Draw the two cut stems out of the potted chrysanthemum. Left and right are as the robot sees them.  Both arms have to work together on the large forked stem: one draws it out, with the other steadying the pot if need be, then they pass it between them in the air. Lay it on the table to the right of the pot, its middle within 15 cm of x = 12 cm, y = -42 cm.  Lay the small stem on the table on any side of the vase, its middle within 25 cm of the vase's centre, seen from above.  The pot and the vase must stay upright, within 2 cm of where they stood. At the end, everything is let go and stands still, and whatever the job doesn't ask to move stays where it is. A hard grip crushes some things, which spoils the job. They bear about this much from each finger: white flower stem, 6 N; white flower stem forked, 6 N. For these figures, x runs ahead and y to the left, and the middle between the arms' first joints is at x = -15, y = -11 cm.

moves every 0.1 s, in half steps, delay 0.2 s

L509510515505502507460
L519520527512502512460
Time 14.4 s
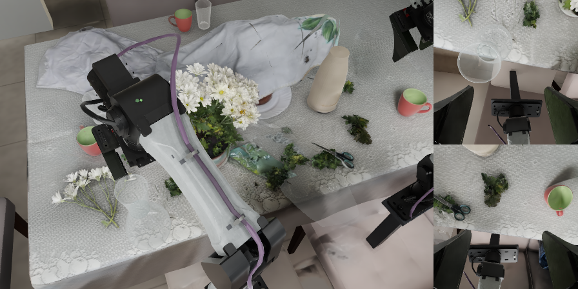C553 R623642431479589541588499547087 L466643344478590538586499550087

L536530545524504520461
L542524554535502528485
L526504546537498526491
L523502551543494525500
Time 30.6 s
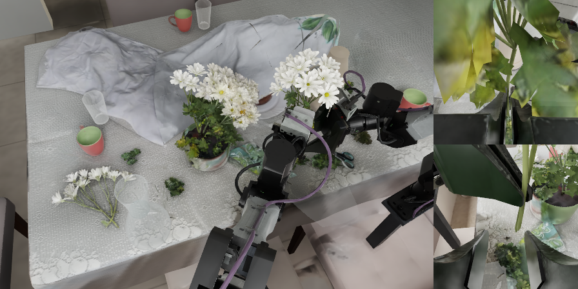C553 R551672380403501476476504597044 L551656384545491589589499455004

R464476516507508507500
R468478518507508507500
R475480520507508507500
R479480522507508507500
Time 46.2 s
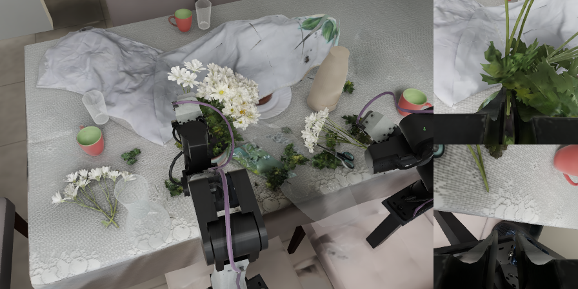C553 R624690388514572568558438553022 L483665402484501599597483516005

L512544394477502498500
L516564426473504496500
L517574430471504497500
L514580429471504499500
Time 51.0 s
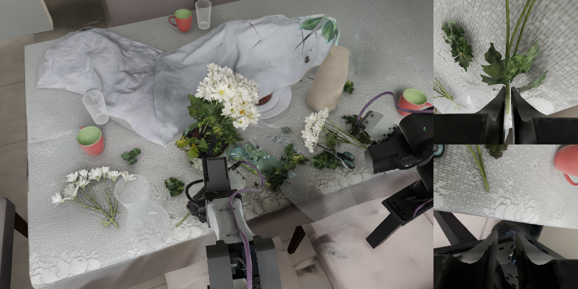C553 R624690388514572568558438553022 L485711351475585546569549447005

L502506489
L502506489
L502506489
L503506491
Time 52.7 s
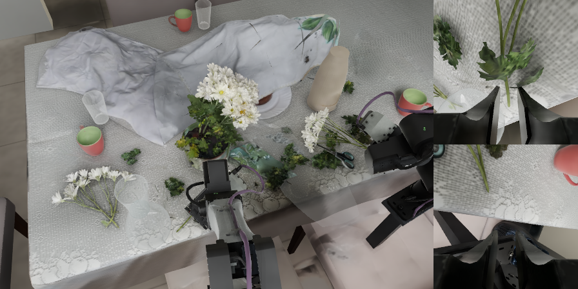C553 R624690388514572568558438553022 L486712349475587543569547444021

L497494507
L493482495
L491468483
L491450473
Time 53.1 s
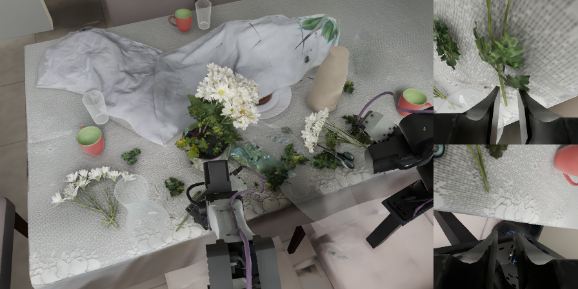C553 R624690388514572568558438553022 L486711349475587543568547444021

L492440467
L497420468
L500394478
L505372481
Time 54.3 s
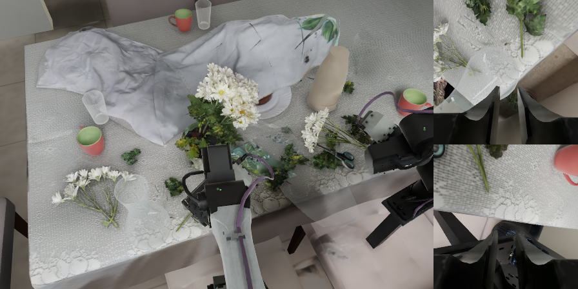C553 R624690388514572568558438553022 L486686340475587543568547444021

L501488506
L503494504
hold
hold
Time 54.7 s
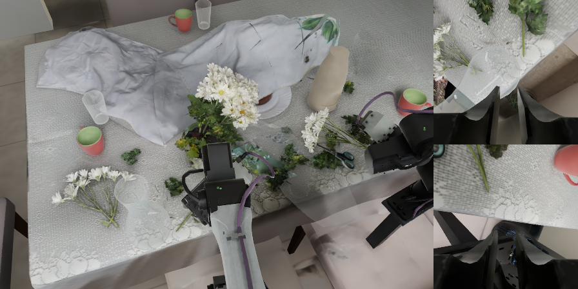C553 R624690388514572568558438553022 L486684341475586544568548445021

hold
hold
hold
hold
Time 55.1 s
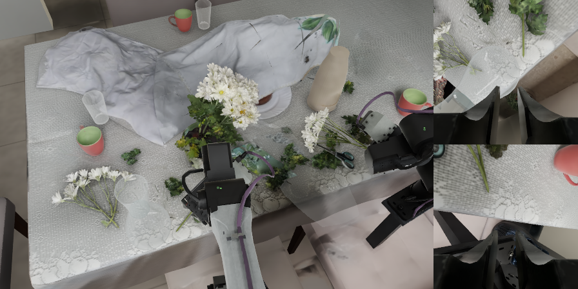C553 R624690388514572568558438553022 L486684341475586544568548445021

hold
hold
hold
hold
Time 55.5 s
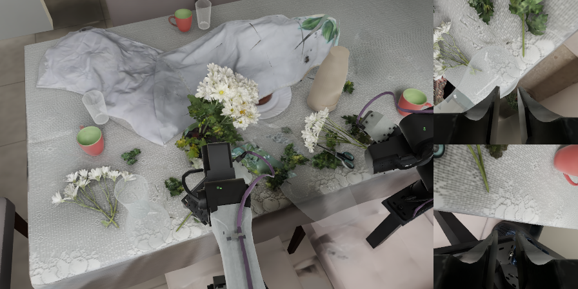C553 R624690388514572568558438553022 L486684341475586544568548445021

hold
hold
hold
hold
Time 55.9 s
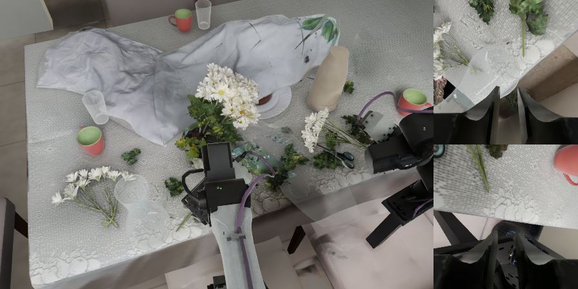C553 R624690388514572568558438553022 L486684341474586544568548445021

done
